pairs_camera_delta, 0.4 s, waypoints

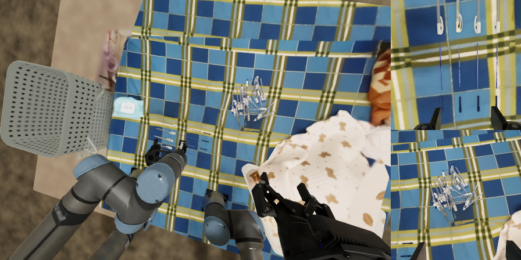R 218 124 326, 24 -53 82, 96 27 -11, 88. L -53 104 586, 12 -5 99, 24 -97 -8, 60. Camera 781, -12 5 -99

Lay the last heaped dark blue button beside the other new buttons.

R: grip=+1 | L: position x=-43 y=-28 z=-58 grip=+28
